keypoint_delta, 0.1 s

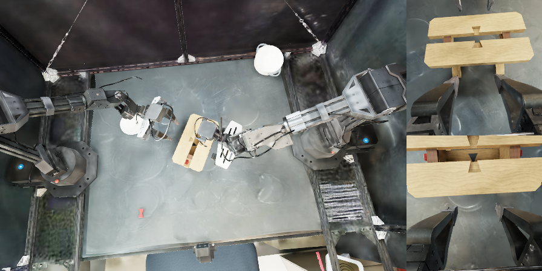R 35 814 223, -38 91 15, 36 0 93, 55. L -118 808 287, 72 65 -25, -35 3 -94, 53. Camera 923, -1 95 31, 100 2 0

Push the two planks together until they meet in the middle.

R500500500499500496502500504 L505510495497497491501500499
